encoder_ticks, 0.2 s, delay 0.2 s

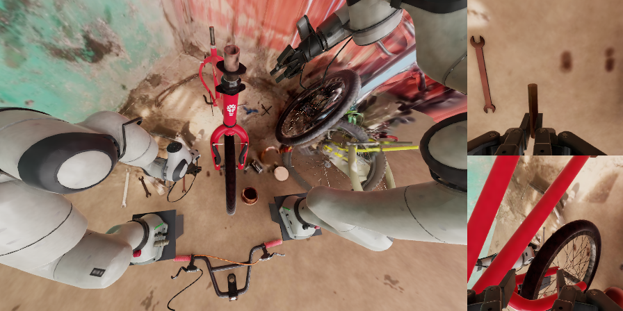R joints -42 11 39 -100 37 95 -17, 569 -270 691, -12 70 -71, 6 -71 -71, 50. L joints -21 35 -12 -149 -10 175 -20, 287 186 192, -18 -5 -98, 0 -100 5, 10. Camera 102 -11 1106, 30 -9 -95, -12 -99 6
1575,2171,2489,914,2470,3126,1857,50,1815,2443,1913,355,1931,4035,1819,10

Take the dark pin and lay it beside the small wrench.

1575,2175,2489,915,2470,3124,1861,50,1742,2709,1961,491,1940,4156,1796,0
